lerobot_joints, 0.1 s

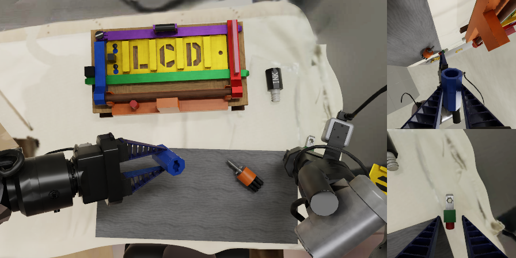R joints -13 -42 33 -122 -15 89 -24, 319 -261 23, 38 -17 -91, -32 -95 4, 41. L joints -30 66 -61 -105 156 25 50, 310 42 132, 23 -89 -40, 91 5 41, 32. Camera 304 1 749, 10 -3 -100, 0 -100 3
{"right_j1.pos": -13.2, "right_j2.pos": -42.5, "right_j3.pos": 32.6, "right_j4.pos": -121.6, "right_j5.pos": -15.3, "right_j6.pos": 88.9, "right_j7.pos": -24.5, "right_grip.pos": 39, "left_j1.pos": -29.7, "left_j2.pos": 65.8, "left_j3.pos": -60.7, "left_j4.pos": -104.8, "left_j5.pos": 156.4, "left_j6.pos": 24.6, "left_j7.pos": 50.3, "left_grip.pos": 31}

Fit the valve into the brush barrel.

{"right_j1.pos": -13.4, "right_j2.pos": -42.2, "right_j3.pos": 32.8, "right_j4.pos": -120.6, "right_j5.pos": -15.1, "right_j6.pos": 88.3, "right_j7.pos": -24.6, "right_grip.pos": 0, "left_j1.pos": -29.7, "left_j2.pos": 65.8, "left_j3.pos": -60.7, "left_j4.pos": -104.8, "left_j5.pos": 156.4, "left_j6.pos": 24.6, "left_j7.pos": 50.3, "left_grip.pos": 0}
